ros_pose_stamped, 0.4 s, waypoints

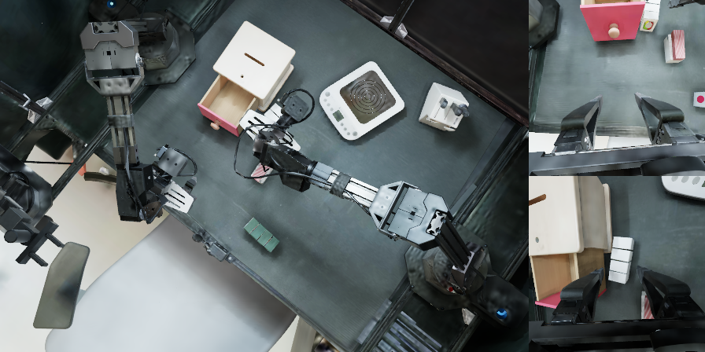R 4 97 61, 41 32 -85, 6 -94 -33, 55. L -222 185 81, 59 8 -80, 10 -99 -2, 56. Camera -243 -85 1218, 12 9 -99, 61 -79 0
right_pose: {position: {x: 0.0044, y: 0.0967, z: 0.0608}, orientation: {x: -0.962, y: 0.008, z: -0.214, w: 0.169}}
right_gripper: {position: 0.0553}
left_pose: {position: {x: -0.2223, y: 0.1851, z: 0.0809}, orientation: {x: -0.948, y: -0.044, z: -0.314, w: 0.026}}
left_gripper: {position: 0.0557}

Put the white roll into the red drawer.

right_pose: {position: {x: 0.0181, y: 0.1051, z: 0.0477}, orientation: {x: -0.962, y: 0.012, z: -0.214, w: 0.169}}
right_gripper: {position: 0.0560}
left_pose: {position: {x: -0.2223, y: 0.1852, z: 0.0809}, orientation: {x: -0.948, y: -0.043, z: -0.314, w: 0.026}}
left_gripper: {position: 0.0562}
